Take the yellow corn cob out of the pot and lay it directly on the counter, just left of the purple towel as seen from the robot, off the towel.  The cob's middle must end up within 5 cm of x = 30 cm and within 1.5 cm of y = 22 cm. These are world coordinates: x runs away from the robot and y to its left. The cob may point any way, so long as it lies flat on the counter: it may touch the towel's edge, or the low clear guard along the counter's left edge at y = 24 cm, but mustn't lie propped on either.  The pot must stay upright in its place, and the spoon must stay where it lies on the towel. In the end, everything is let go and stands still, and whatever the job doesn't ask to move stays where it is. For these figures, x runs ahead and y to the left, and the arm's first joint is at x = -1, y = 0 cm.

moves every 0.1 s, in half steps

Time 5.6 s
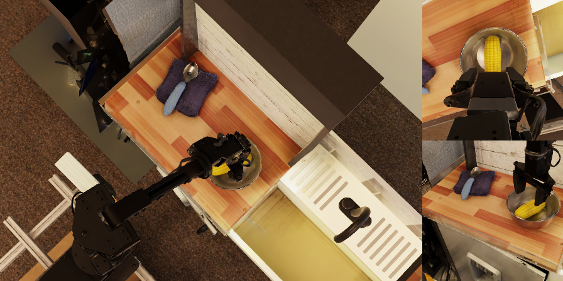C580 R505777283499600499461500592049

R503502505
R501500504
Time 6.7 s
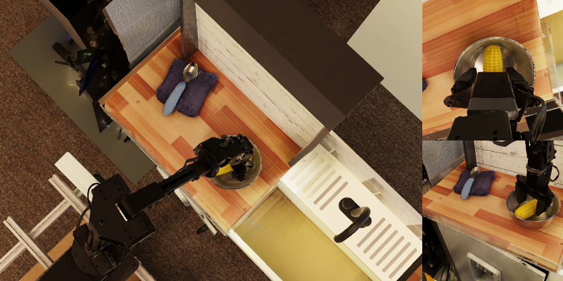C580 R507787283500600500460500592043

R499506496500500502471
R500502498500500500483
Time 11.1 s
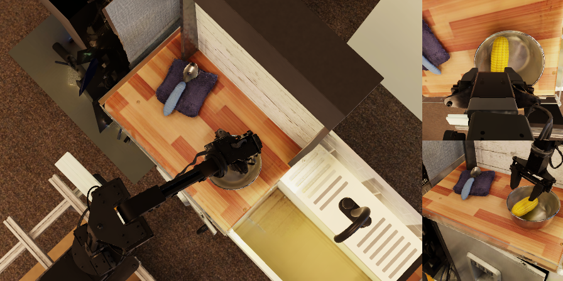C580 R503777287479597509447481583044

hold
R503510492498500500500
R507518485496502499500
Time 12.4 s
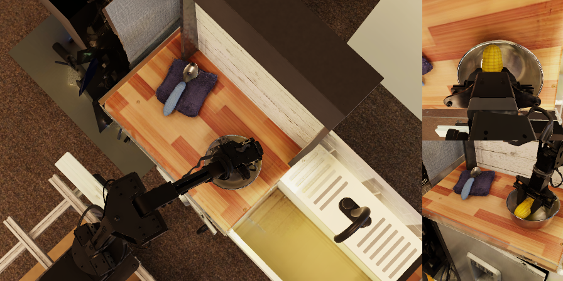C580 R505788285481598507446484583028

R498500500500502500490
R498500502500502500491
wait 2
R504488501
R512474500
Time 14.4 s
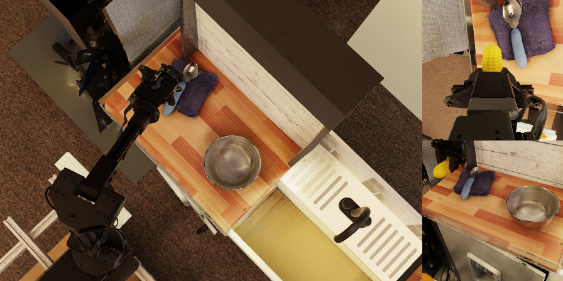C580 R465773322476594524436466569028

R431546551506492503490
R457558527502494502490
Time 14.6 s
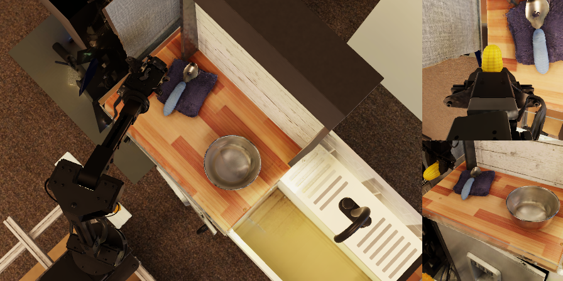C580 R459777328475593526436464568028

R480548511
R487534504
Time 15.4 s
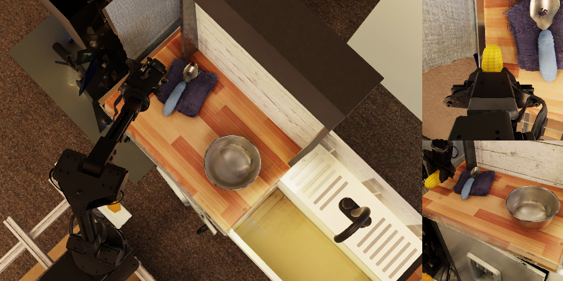C580 R458783328475593525436464568028

R496500501
hold
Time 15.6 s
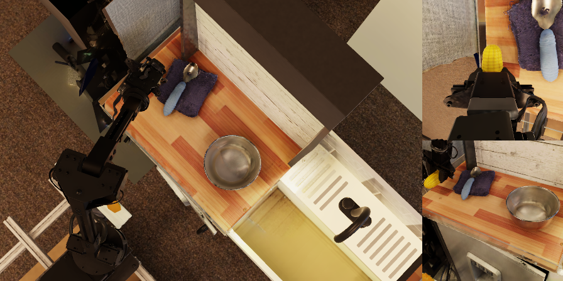C580 R458783328474593525435464567028

hold
R499506504
R497516504
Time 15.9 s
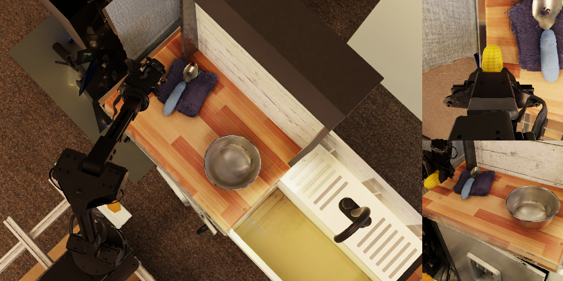C580 R458784329474593526435464567028

R498524502
R498528500
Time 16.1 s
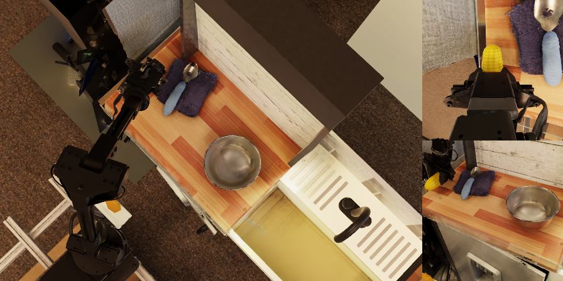C580 R458786329475593526435464567028

R498522500
R498516498
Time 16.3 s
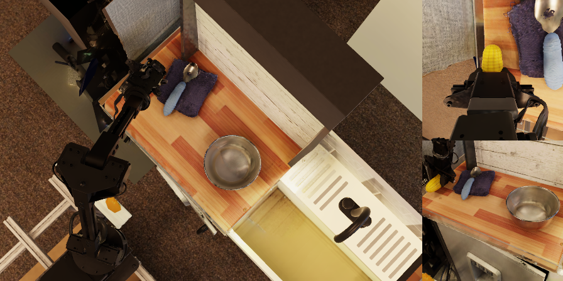C580 R458788330475593526435464567028

R499510496500500500514
R499506496500500500514
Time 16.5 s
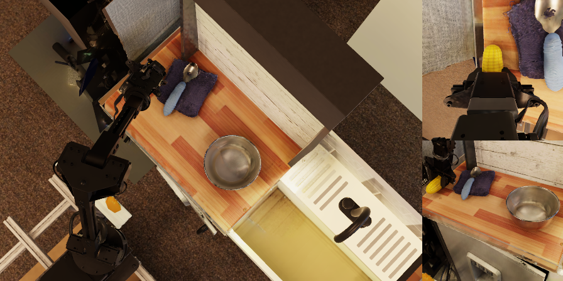C580 R457789330475593526435463567035

R498502498498500500510
hold
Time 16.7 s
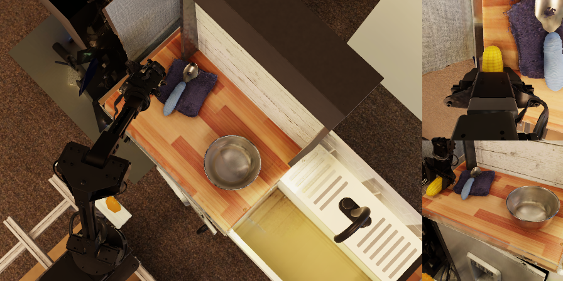C580 R457789330474593526435463567040

hold
R501502496
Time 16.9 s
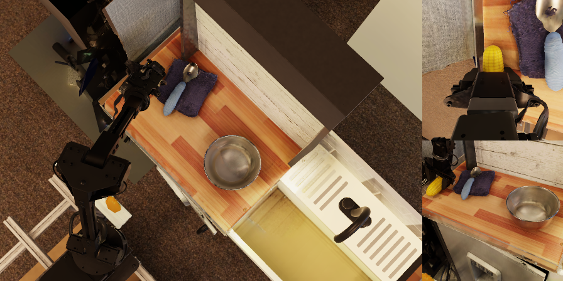C580 R457789330474593526435463567040

hold
R503488496
R505476495
R514446488498502498516
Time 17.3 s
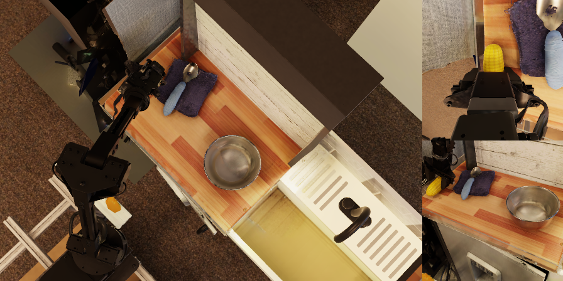C580 R457787329474593525435464567044

R522420479493502493516
R533410471488502484509
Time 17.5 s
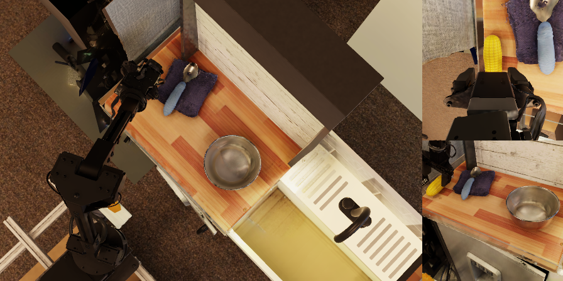C580 R458780325476595519433470568055

R538416464484500477500
R531436471489502482500
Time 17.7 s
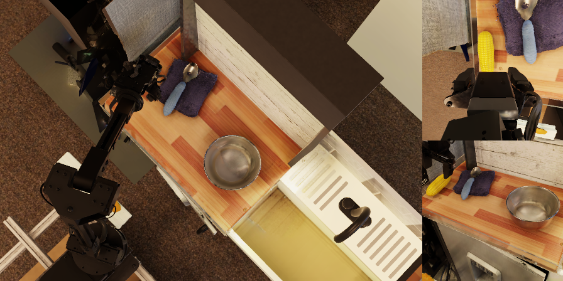C580 R460773322483598513430479569056

R524454480495504491500
R516478488
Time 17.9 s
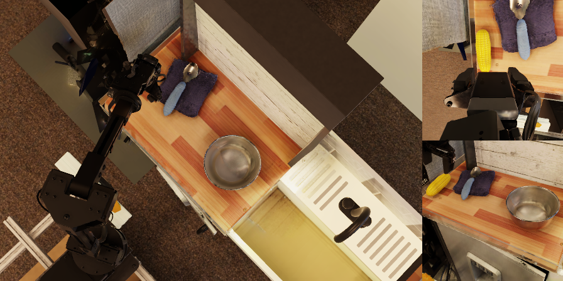C580 R461770320485598511430481569056

R513488494
R512492498
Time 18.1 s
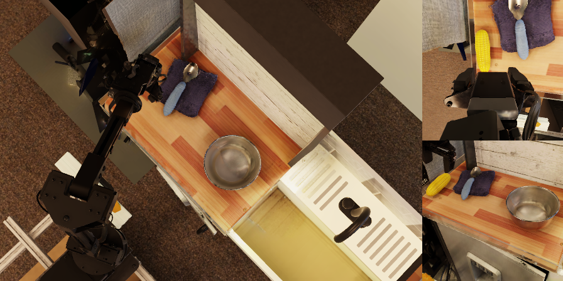C580 R461770320485598511430481569056

R511494496
R511494496
R511496496
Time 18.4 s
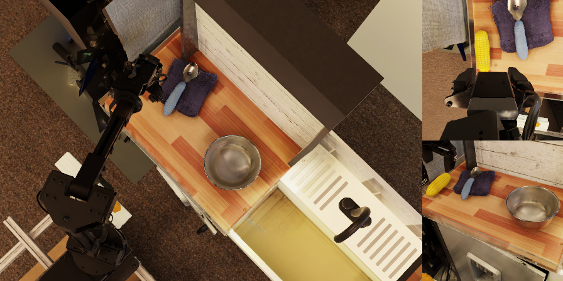C580 R462770320485598512430481569056

R507496497
R504496501
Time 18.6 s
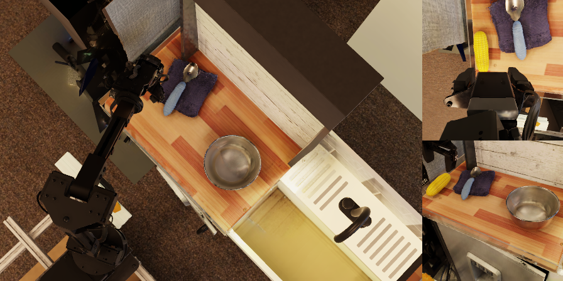C580 R462769320486598512431482570056

hold
hold
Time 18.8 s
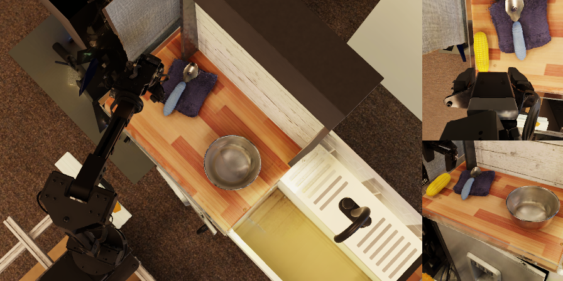C580 R463769320486598512431482570056

hold
hold
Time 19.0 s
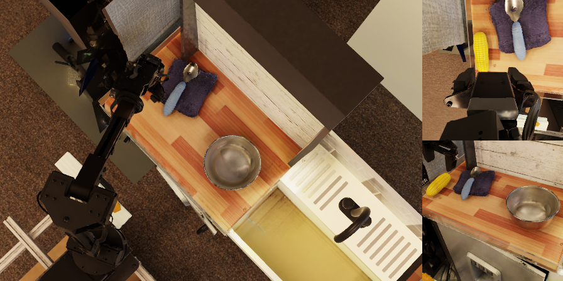C580 R463769320486598512431482570056

hold
hold
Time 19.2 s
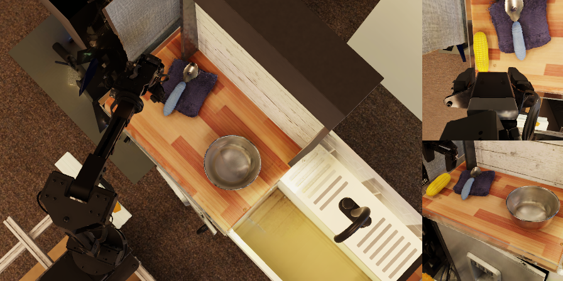C580 R463769320486598512431482570056

hold
hold
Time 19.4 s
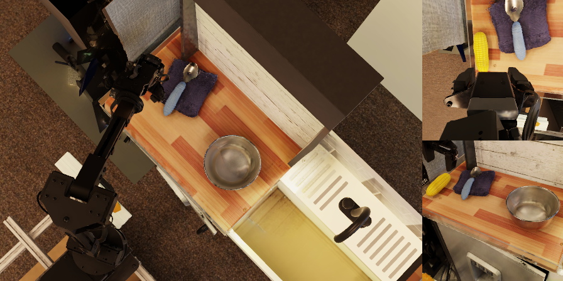C580 R463769320486598512431482570056

hold
hold
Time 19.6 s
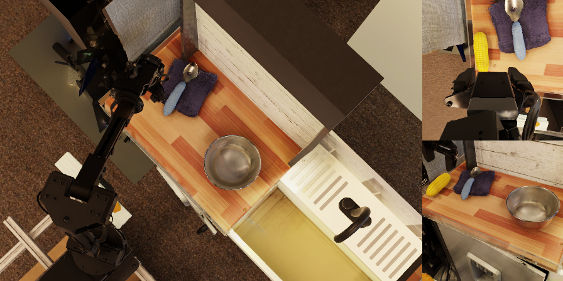C580 R463769320486598512431482570056

hold
hold
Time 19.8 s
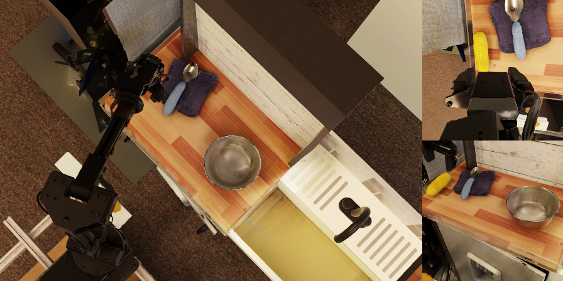C580 R463769320486598512431482570056

hold
hold
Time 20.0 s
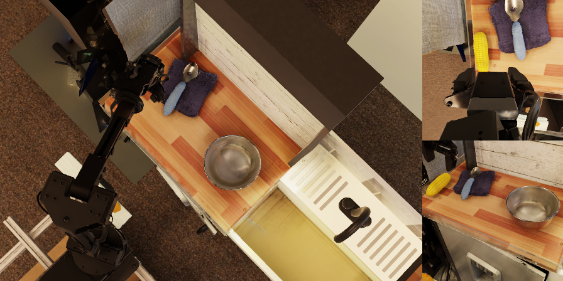C580 R463769320486598512431482570056

done
